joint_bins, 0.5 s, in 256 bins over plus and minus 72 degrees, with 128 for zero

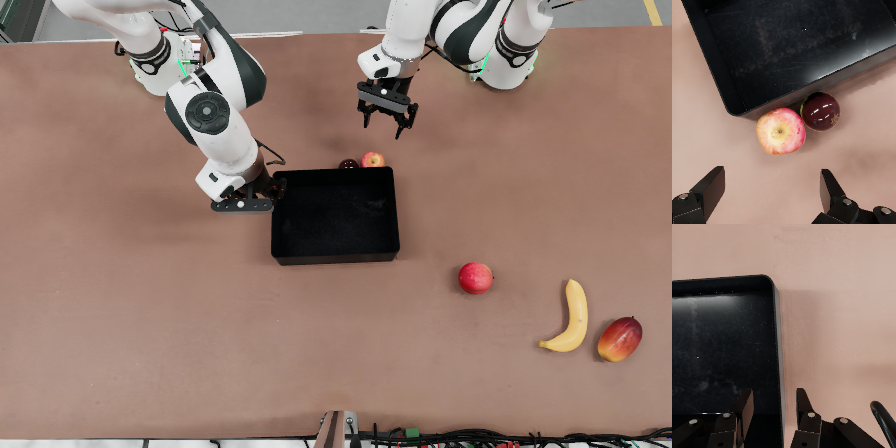R joints 24 16 12 -113 0 131 37, 492 -157 177, 0 5 -100, 0 -100 -5, 40. L joints -8 -9 -50 -151 7 158 -40, 293 130 155, 27 -11 -96, -40 -91 0, 81. Camera 863 31 1046, -34 -2 -94, 0 100 -2

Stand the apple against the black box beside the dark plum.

done
